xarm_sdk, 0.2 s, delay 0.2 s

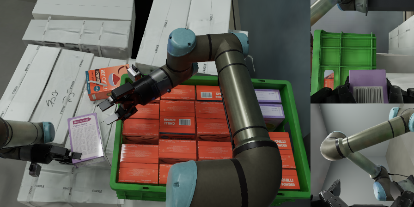R 439 191 341, -74 68 -1, 1 0 -100, 88. L 386 313 42, 6 -100 0, 0 0 -100, 54. Camera 113 -30 1061, 48 10 -87, 21 -98 0
right.set_servo_cartesian([438.8, 191.0, 340.7, -90.8, -0.4, 47.5])
right.set_gripper_position(850)
left.set_servo_cartesian([385.7, 312.8, 42.2, -89.9, 0.1, -176.8])
left.set_gripper_position(523)

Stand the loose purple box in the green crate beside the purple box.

right.set_servo_cartesian([439.1, 192.6, 341.3, -90.5, -0.1, 47.5])
left.set_servo_cartesian([385.6, 317.6, 47.3, -90.0, 0.3, -176.8])
left.set_gripper_position(129)
